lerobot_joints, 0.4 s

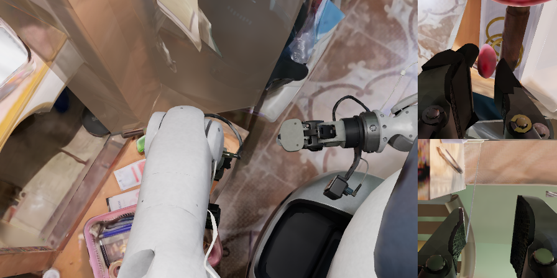R joints -114 -38 49 -107 -169 38 22, 242 -136 59, 83 55 -4, 3 2 100, 32. L joints -26 -100 52 -82 142 9 40, 342 -30 63, -13 -7 -99, 94 32 -14, 10. Camera 280 82 1078, 8 -15 -99, -88 -48 0
{"right_j1.pos": -114.4, "right_j2.pos": -37.8, "right_j3.pos": 49.1, "right_j4.pos": -107.0, "right_j5.pos": -168.9, "right_j6.pos": 38.5, "right_j7.pos": 21.5, "right_grip.pos": 26, "left_j1.pos": -26.1, "left_j2.pos": -100.1, "left_j3.pos": 51.6, "left_j4.pos": -81.6, "left_j5.pos": 142.0, "left_j6.pos": 9.2, "left_j7.pos": 40.1, "left_grip.pos": 8}

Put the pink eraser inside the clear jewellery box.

{"right_j1.pos": -114.4, "right_j2.pos": -37.8, "right_j3.pos": 49.1, "right_j4.pos": -107.0, "right_j5.pos": -168.9, "right_j6.pos": 38.5, "right_j7.pos": 21.5, "right_grip.pos": 27, "left_j1.pos": -22.5, "left_j2.pos": -100.6, "left_j3.pos": 53.1, "left_j4.pos": -79.5, "left_j5.pos": 143.1, "left_j6.pos": 8.4, "left_j7.pos": 37.4, "left_grip.pos": 0}
